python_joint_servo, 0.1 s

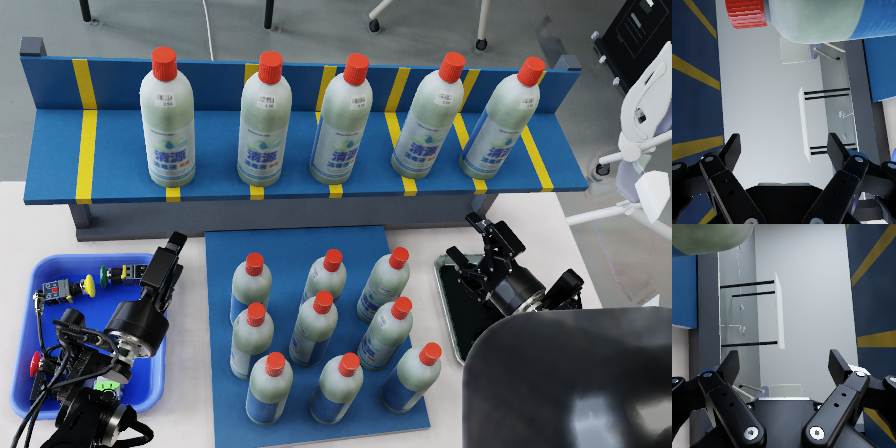R joints 32 -39 26 73 -20 4 29, 512 -205 201, 87 48 -7, 11 -5 99, 87. L joints -10 23 -57 -77 55 -4 -23, 479 244 191, 93 -37 -2, 2 10 -99, 87. Camera -7 193 994, 54 -20 -82, -10 -98 17
right.servo_j([0.551, -0.686, 0.453, 1.283, -0.348, 0.062, 0.498])
right.gripper.move(0.087)
left.servo_j([-0.166, 0.408, -0.994, -1.340, 0.957, -0.071, -0.395])
left.gripper.move(0.087)

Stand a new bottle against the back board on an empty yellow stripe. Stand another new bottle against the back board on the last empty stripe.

right.servo_j([0.534, -0.781, 0.406, 1.388, -0.467, -0.015, 0.498])
left.servo_j([-0.114, 0.505, -0.962, -1.452, 1.057, -0.027, -0.362])
